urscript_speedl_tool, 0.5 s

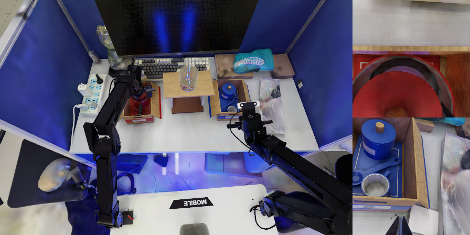R 296 698 346, 19 57 80, 96 -29 -2, 0. L -200 768 515, -3 91 42, 100 0 7, 70. Camera 833, -1 90 44, 100 2 0

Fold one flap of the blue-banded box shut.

speedl(in_tool([-0.136, 0.053, 0.111, 0.00, 0.00, 0.01]), a=5) # right
rq_move(255) # right
speedl(in_tool([0.012, -0.004, -0.048, 0.00, -0.02, 0.00]), a=5) # left
rq_move(12) # left
